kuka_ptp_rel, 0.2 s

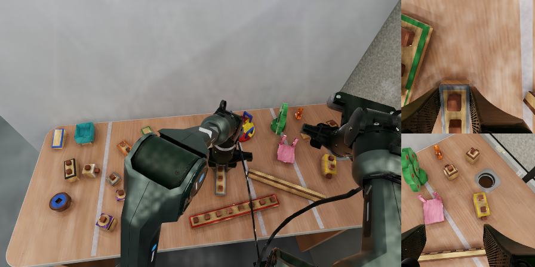R joints -32 66 -51 -4 49 4, 242 -309 200, 44 -29 -85, -55 -84 0, 60. L joints -38 115 -73 0 52 -28, 302 -62 23, 1 0 -100, -14 -99 0, 30. Camera -31 33 657, 59 -6 -80, -10 -100 0

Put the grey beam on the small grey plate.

R: GRIP(59.5)
L: PTP_REL {A1 0.21, A2 -2.92, A3 -2.29, A4 -0.11, A5 4.78, A6 0.56}
L: GRIP(0.0)
